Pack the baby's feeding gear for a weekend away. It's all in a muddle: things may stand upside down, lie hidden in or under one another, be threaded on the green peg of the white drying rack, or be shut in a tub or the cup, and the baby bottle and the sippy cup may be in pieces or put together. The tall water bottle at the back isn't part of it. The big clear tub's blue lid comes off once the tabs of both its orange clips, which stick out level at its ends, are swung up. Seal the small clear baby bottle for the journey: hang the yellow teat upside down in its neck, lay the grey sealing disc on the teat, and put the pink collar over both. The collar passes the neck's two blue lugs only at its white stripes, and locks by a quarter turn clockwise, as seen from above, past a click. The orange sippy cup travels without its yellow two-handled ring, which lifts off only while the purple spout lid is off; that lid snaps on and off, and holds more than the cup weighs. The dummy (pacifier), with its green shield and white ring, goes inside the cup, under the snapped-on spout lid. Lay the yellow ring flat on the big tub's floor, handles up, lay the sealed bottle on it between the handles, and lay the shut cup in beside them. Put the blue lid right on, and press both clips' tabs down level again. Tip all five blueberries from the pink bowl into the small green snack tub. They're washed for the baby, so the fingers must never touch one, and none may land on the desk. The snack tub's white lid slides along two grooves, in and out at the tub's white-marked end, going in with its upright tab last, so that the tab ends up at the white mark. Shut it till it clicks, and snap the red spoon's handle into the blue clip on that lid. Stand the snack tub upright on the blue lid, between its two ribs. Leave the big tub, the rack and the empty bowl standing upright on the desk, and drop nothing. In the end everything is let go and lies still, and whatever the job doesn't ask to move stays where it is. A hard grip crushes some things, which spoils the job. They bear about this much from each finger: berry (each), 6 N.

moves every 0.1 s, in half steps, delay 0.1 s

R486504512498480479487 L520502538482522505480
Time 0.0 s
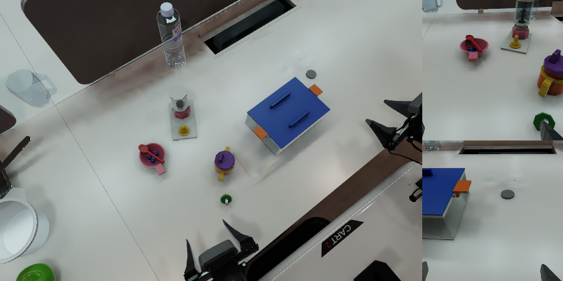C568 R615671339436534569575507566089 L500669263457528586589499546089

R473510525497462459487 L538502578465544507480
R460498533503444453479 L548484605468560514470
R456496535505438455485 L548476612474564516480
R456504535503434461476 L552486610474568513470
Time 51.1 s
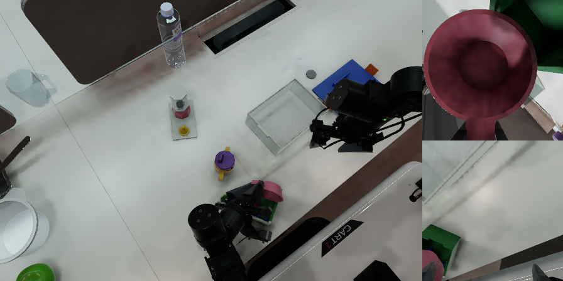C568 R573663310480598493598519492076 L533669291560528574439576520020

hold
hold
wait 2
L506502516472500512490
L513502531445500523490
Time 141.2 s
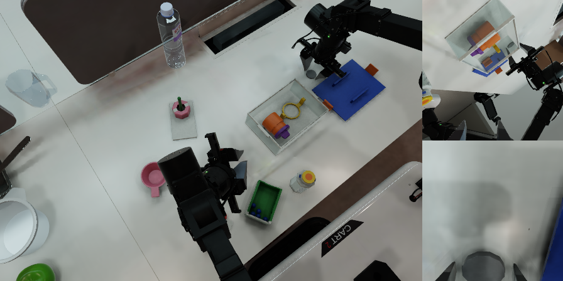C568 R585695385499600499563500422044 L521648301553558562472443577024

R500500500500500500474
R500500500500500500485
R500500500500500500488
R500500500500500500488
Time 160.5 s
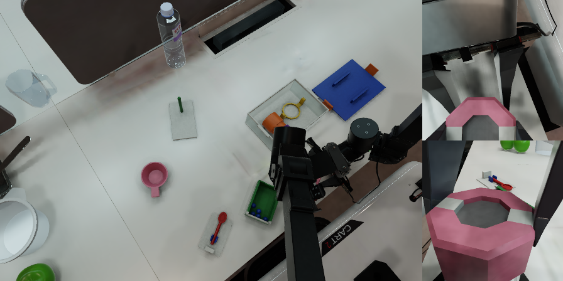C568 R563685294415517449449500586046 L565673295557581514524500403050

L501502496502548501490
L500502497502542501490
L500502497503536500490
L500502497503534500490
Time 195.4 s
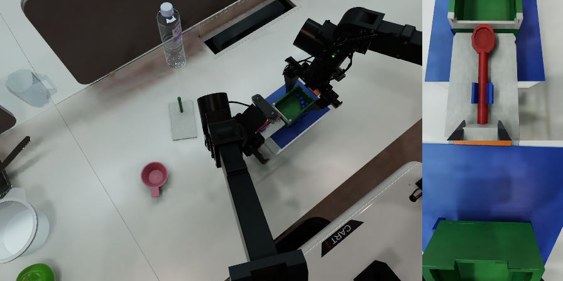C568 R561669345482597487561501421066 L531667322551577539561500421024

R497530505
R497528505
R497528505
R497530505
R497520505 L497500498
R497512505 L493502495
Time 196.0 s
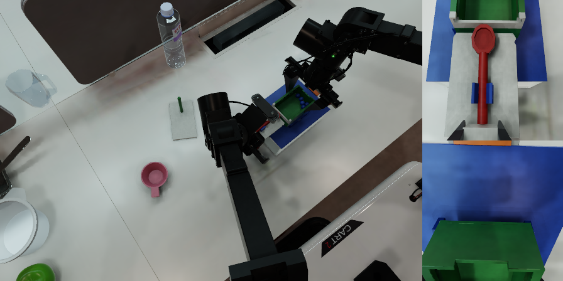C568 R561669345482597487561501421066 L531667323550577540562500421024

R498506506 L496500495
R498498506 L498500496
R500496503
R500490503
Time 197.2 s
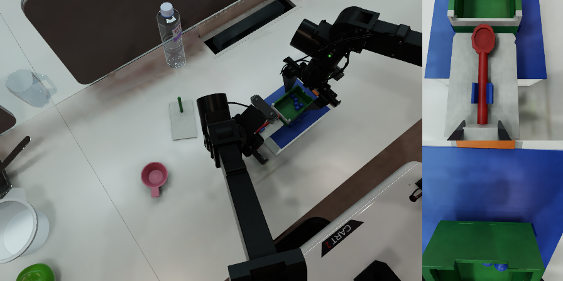C568 R561670346484598487562499421066 L531668322550577539562500421024

hold
hold
hold
hold
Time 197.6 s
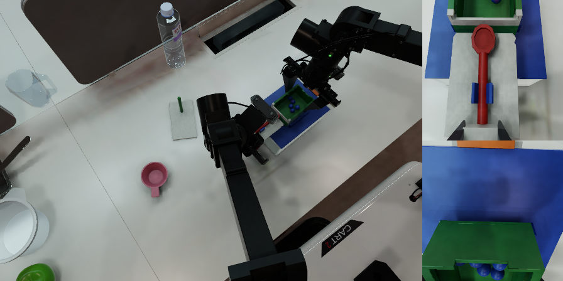C568 R561670346484598487562500421066 L531667322550577539562500421024

hold
hold
hold
hold
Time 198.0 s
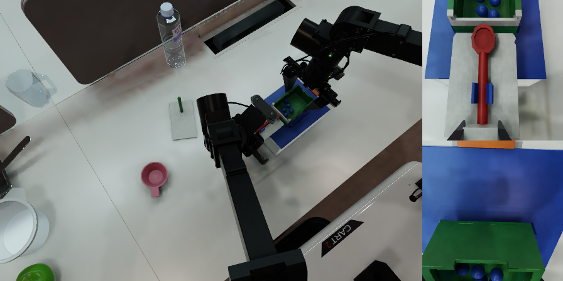C568 R561669346484598487562500421066 L531667322550577539562500421024

hold
hold
hold
hold
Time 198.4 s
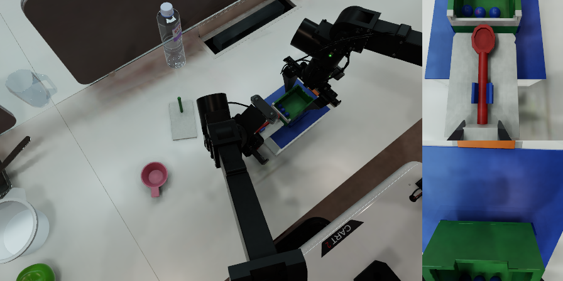C568 R561669346484598487562500421066 L531667322550577539562500421024

hold
hold
hold
hold
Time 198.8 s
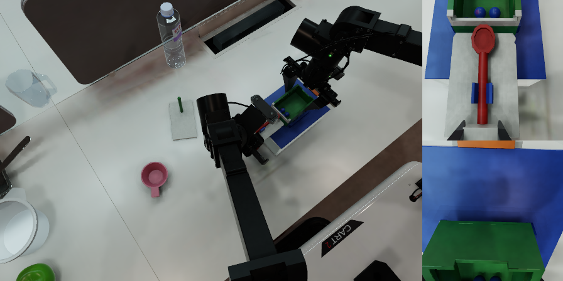C568 R561669346484598487562500421066 L531667322550577539562500421024

R500506500
R499512502
R499516502499500502490
R499518502
R498518499498500503490
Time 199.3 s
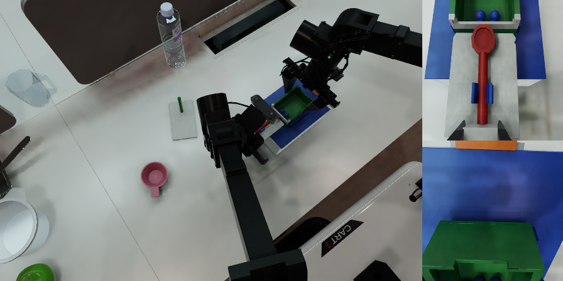C568 R561671346484598487562500421066 L531667322550577539562500421024

R497516500497500505490
R497510500
R496506499
R497506500
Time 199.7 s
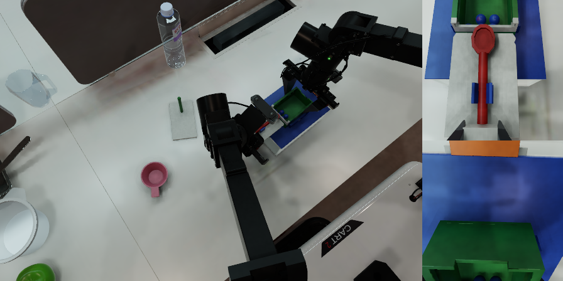C568 R561673346482597486562500421066 L531667322550577539562500421024

R498506499
R498506499
R497506500
R497506500
R497504500
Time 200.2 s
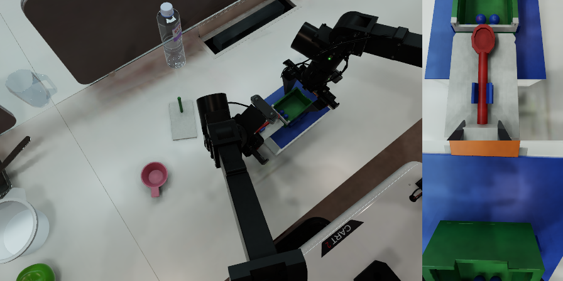C568 R561673346482597486562500421066 L531667322550577539562500421024

R497504500
R497504500
R497504500
R497504500
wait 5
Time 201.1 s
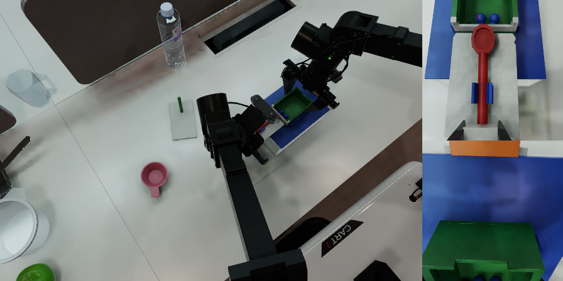C568 R561673346482597486562500421066 L531667322550577539562500421024

hold
hold
hold
hold
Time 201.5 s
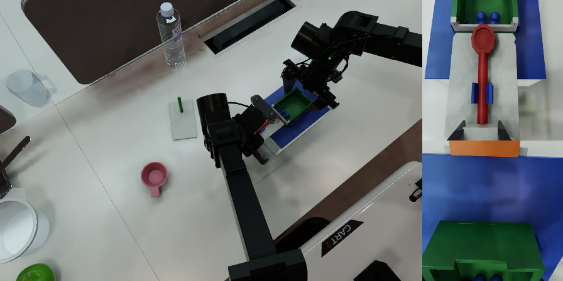C568 R561673346482597486562500421066 L531667322550577539562500421024

hold
hold
hold
hold
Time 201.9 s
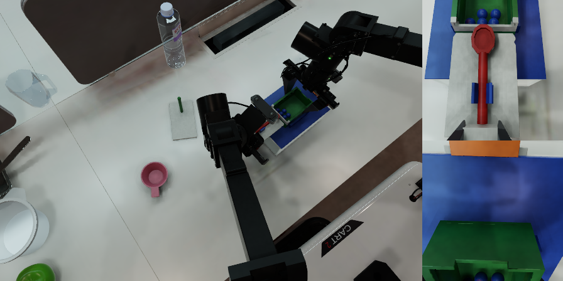C568 R561673346482597486562500421066 L531667322550577539562500421024

hold
hold
hold
hold
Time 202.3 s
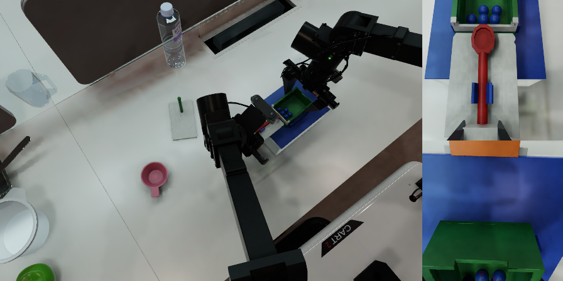C568 R561673346482597486562500421066 L531667322550577539562500421024

hold
hold
hold
hold
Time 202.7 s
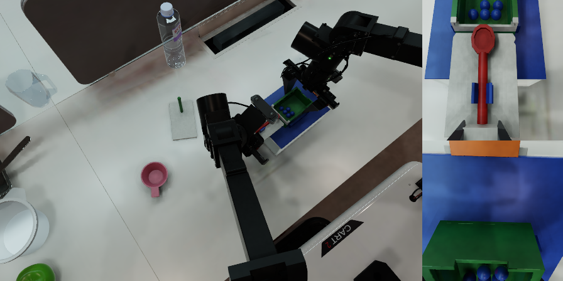C568 R561673346482597486562500421066 L531667322550577539562500421024

hold
hold
hold
hold
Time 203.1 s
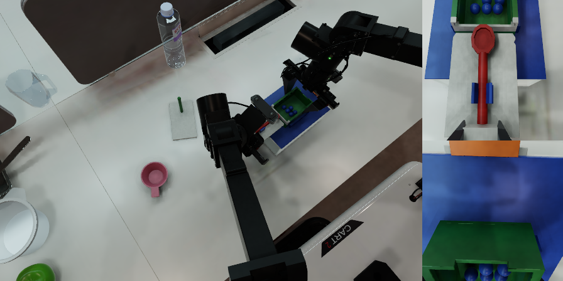C568 R561673346482597486562500421066 L531667322550577539562500421024

hold
hold
hold
hold
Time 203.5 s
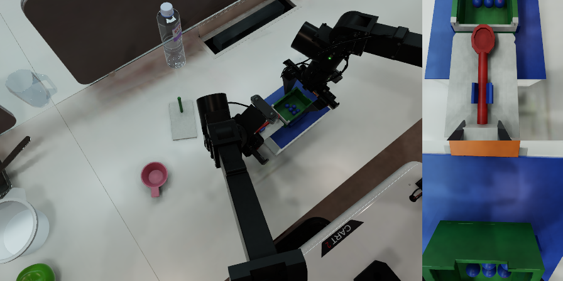C568 R561673346482597486562500421066 L531667322550577539562500421024

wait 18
L505500503
L510500507
L507500507
L504500505
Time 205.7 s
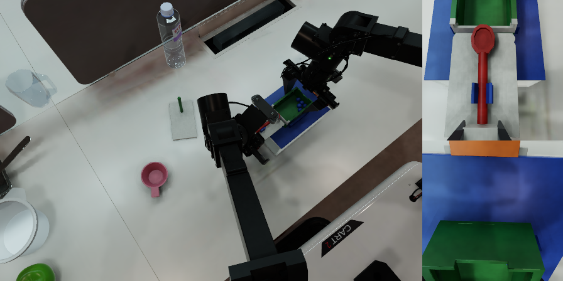C568 R561673346482597486562500421066 L532667322551577539561500421024

L499502504
L499502504
L499502504
L499502504
L499502504
L499504502
hold
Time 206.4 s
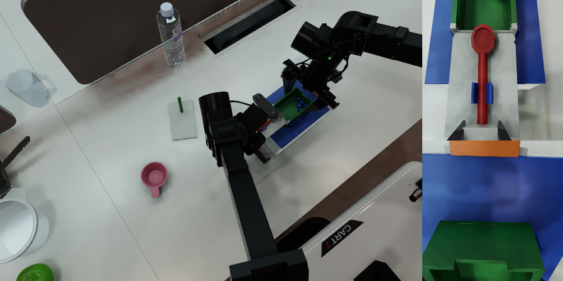C568 R561673346482597486562500421066 L532667323551577539561500421024

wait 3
L502502501
L503504502
L503502502
hold
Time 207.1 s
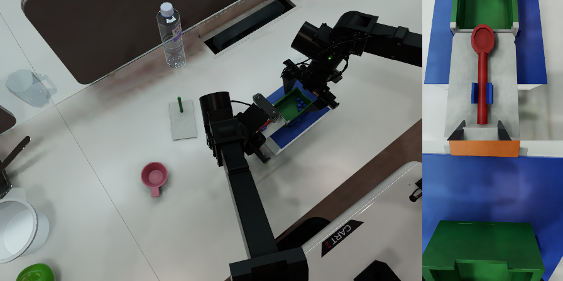C568 R561673346482597486562500421066 L532667323550577539561500421024

hold
hold
hold
hold
hold
hold
L502498501
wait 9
L505500503
L510500507
L508500506
L508500506
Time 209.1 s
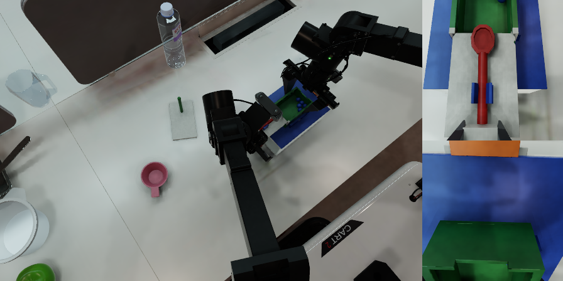C568 R561673346482597486562500421066 L533667324550577539561500421024

L511498508
L510498507
L505498503
hold
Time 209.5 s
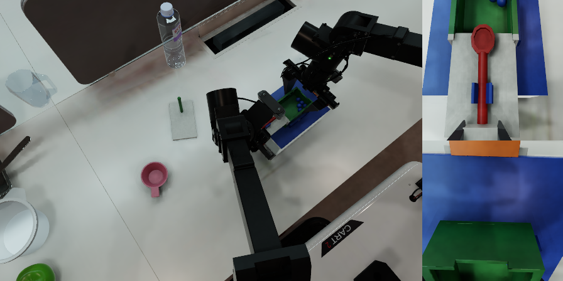C568 R561673346482597486562500421066 L535667325550577539562500421024

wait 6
L509498509
L517498514
L523498516
L523498516
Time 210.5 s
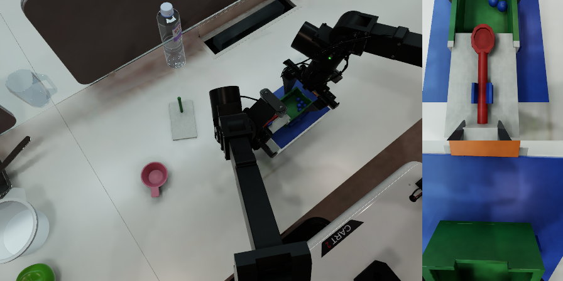C568 R561673346482597486561500421066 L537668327550577539561500421024

L520498517
L520498517
L520498517
L522498518
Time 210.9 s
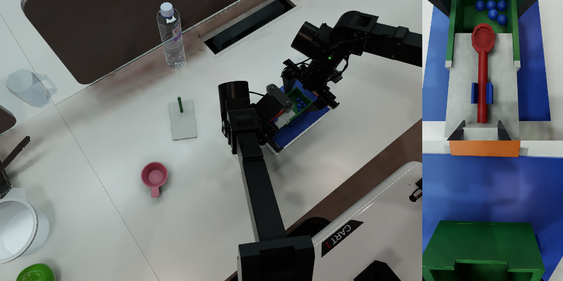C568 R561673346482597486562500421066 L540668330550577539561500421024

L522498518
L520498517
L520498517502500501490
L520498517
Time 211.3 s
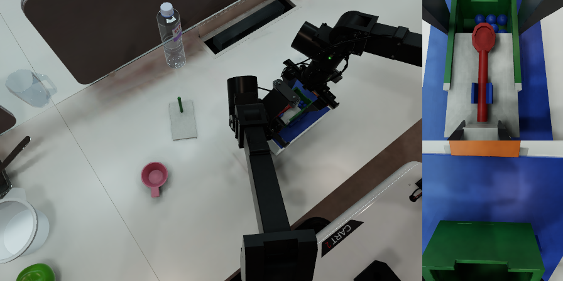C568 R561673346482597485562500421066 L544668333550577539561500421024

L522498518
L522498518
L520498517
L520498517
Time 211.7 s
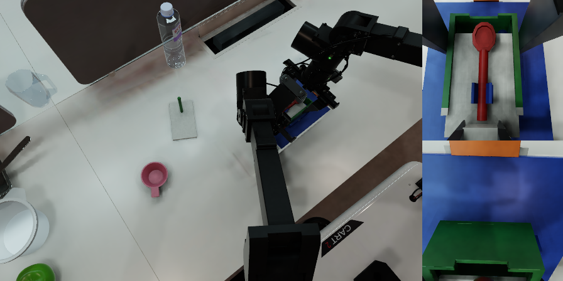C568 R561673346482597485562500421066 L548668336550577539561500421024

L520498517
L521498515
L515498510
L508498506
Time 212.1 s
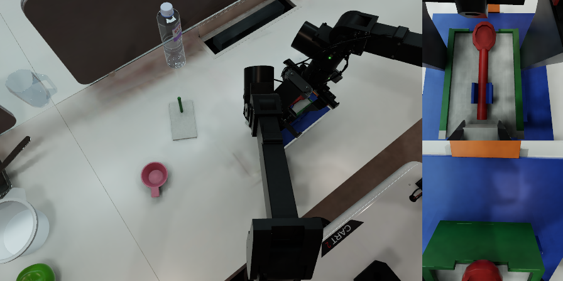C568 R561673346481597486561500421066 L551668338550577539562500421024

L508498503
L507498505
L507498505
L507498505
L507498505
L506498502
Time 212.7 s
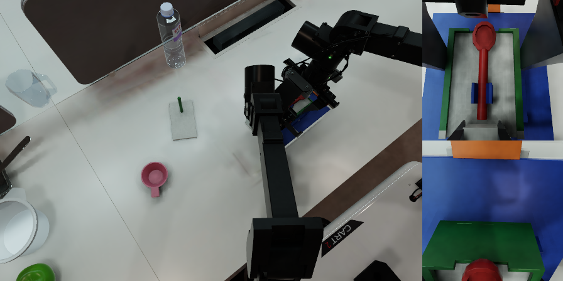C568 R561673347481597486561500421066 L551668339549578539562500421024

R498504499 L506498502
R498504499501500498514 L505500503502500501514
R498504499501500498510 L505500503502500501508
R500502497501500498506 L504500501502502501505
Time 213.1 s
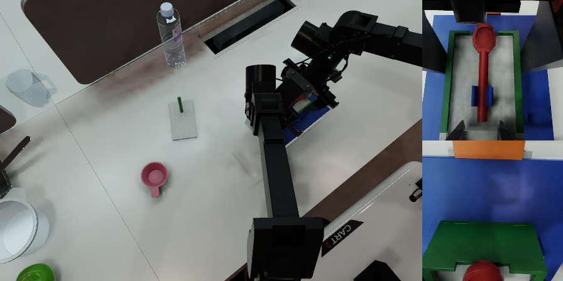C568 R561673347481597486561501421072 L553667339550577540561501421029

R506498492 L489506495
R505498493 L489506495
R506498495 L492506494
R505498496 L484474484
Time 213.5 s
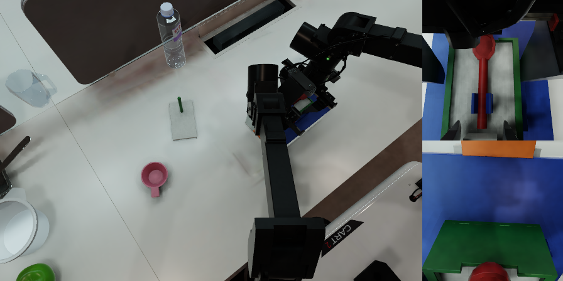C568 R560674347481597487562502421075 L553667340550577540561502421032

R504498498 L476442476497498500500
R508464499 L452438449494482501500
R510430502 L435452430492466501500
R523410509502494501500 L422480416488456504500
